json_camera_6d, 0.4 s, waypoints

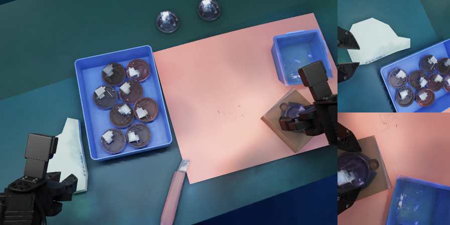R 323 7 1027, -12 -3 99, 92 -38 10, 63. L -230 147 897, 6 -8 100, 98 18 -5, 25. Camera 1046, 0 -26 -97
{"right": {"position": [0.323, 0.007, 1.027], "rotation": [-0.379, -0.923, -0.070, 0.918, -0.385, 0.097], "gripper": 0.063}, "left": {"position": [-0.230, 0.147, 0.897], "rotation": [0.174, -0.981, -0.086, 0.983, 0.179, -0.050], "gripper": 0.025}}

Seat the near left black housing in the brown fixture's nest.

{"right": {"position": [0.323, 0.013, 1.029], "rotation": [-0.379, -0.923, -0.062, 0.919, -0.383, 0.097], "gripper": 0.080}, "left": {"position": [-0.230, 0.147, 0.897], "rotation": [0.175, -0.981, -0.086, 0.982, 0.180, -0.050], "gripper": 0.026}}
